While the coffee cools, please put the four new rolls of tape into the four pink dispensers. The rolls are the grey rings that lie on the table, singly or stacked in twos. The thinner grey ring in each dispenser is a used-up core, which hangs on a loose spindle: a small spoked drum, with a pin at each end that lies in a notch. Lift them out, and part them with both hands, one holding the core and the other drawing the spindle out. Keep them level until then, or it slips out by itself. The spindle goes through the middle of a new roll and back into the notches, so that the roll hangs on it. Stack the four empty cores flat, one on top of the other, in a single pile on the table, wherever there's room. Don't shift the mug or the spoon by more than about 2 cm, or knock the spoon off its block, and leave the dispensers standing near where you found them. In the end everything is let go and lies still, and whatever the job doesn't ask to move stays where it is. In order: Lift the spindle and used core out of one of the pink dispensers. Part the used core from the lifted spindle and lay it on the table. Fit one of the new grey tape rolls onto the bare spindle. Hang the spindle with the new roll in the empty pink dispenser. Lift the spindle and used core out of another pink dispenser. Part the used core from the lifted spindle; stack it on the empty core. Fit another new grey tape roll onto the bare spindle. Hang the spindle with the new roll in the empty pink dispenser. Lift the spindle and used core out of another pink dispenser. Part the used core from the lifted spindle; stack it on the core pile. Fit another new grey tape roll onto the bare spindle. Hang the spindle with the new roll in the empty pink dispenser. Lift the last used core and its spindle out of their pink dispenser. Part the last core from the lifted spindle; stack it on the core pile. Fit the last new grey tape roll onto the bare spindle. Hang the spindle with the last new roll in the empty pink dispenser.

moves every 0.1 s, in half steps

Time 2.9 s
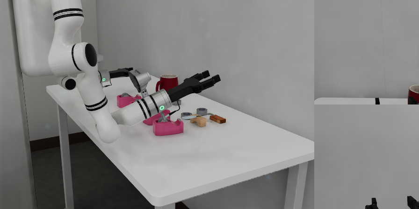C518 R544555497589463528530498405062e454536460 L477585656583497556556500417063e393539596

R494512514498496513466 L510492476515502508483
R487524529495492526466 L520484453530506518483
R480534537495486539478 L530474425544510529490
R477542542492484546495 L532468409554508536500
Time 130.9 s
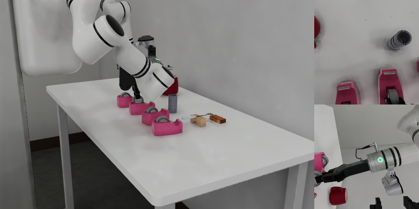C518 R497551555490496599505400497047e474522444 L483596578517598505527500404018e438502614

L499516498
L500512500
L498512499
L498514501
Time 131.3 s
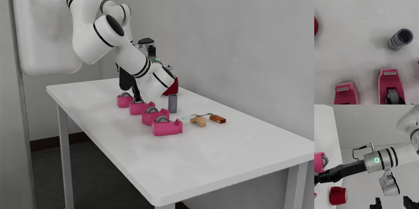C518 R497551555490496599505400497047e474522444 L483599578517598505527500404018e438504614

L498510501
hold
hold
hold
L500500500498500501514
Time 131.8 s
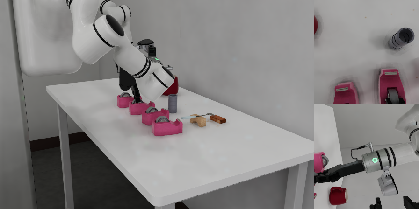C518 R497551555490496599505400497047e474522444 L483599578517598505527500404018e437504613

L500500500498500501511
L493470498500498500508
L491438498
L493408498500502500518
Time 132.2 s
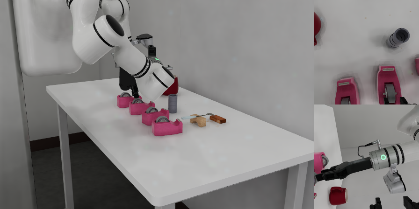C518 R497551555490496599505400497047e474522444 L481592577516599504528500404031e438501615

L492396502500502500518
L495410504502502499512
L495430504
L499462502
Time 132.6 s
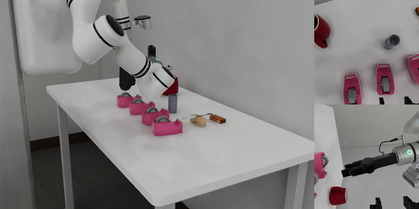C518 R497551555490496599505400497047e474522444 L480577577516599505528500404045e439492618

L503488503e498502501
Le498508501
hold
hold
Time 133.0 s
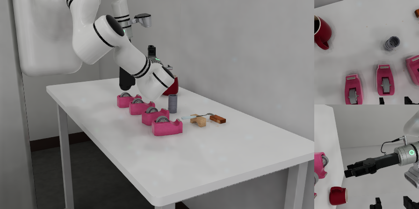C518 R497551555490496599505400497047e474522444 L480575577516599505527500404045e439492618

hold
hold
hold
hold
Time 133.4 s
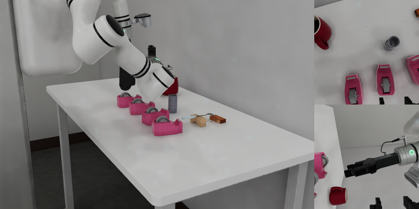C518 R497551555490496599505400497047e474522444 L480575577516599505527500404045e439492618

hold
hold
hold
hold
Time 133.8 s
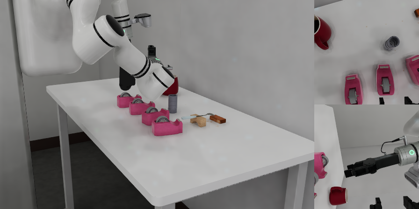C518 R497551555490496599505400497047e474522444 L480575577516599505527500404045e439492618

hold
hold
hold
hold
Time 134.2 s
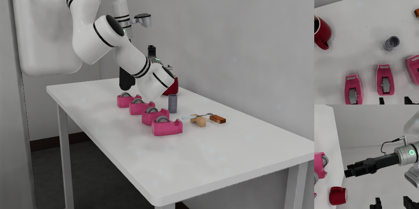C518 R497551555490496599505400497047e474522444 L480575577516599505527500404045e439492618

done
